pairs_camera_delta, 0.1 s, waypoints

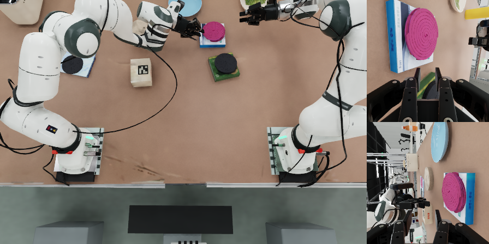R 301 -543 1175, -97 6 23, 23 29 93, 43. L 90 -473 1200, 81 6 58, 57 -28 -77, 28. Camera 1121, 0 -29 -96

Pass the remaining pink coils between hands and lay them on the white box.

R: position x=+0 y=+0 z=+0 rotation rx=+0.4 ry=-0.4 rz=+0.0 grip=+1 | L: position x=-12 y=+4 z=-25 rotation rx=-1.9 ry=+0.5 rz=+0.6 grip=-1
